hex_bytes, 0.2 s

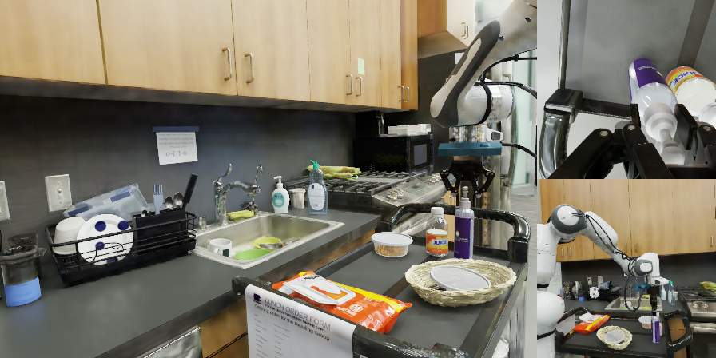R 548 206 906, -1 100 0, -81 -1 58, 36. Camera 377, -1 12 99, 100 6 0

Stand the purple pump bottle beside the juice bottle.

80180A7FE8008008004A1
